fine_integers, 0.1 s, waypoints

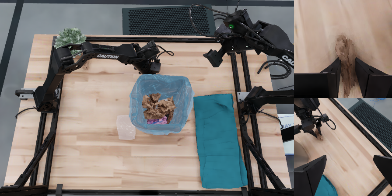R 176 -246 249, 36 45 -82, 78 -62 0, 80. L 151 -25 16, -11 -48 -87, -98 22 0, 20. Camera -298 11 1019, 32 0 -95, 1 -100 1
17640,-24580,24915,-24973,-12002,-7826,7958,15103,-2457,1567,16874,-21125,4438,2015

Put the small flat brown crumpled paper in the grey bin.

17645,-24578,24902,-25022,-11968,-7816,7936,15280,-1564,2978,16946,-21050,4467,0
